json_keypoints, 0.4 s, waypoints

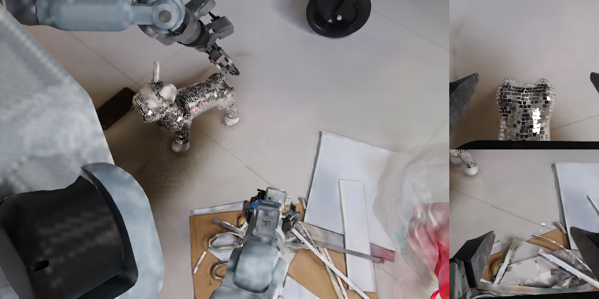R 401 -132 163, 66 43 -61, 55 -83 1, 76. L 590 224 209, 55 -11 -83, -20 -98 -1, 101. Camera -18 -425 1108, 38 41 -83, 74 -67 0
{"right": {"points": [322.0, -183.6, 236.4, 374.7, -91.8, 162.3, 428.0, -171.6, 163.5]}, "left": {"points": [523.2, 236.5, 308.4, 577.5, 164.3, 208.8, 601.9, 283.2, 209.9]}}

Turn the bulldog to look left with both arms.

{"right": {"points": [399.2, -63.2, 198.9, 429.7, 36.8, 122.9, 498.9, -29.8, 123.7]}, "left": {"points": [506.4, 243.7, 316.4, 537.5, 175.8, 204.6, 564.9, 294.1, 206.3]}}
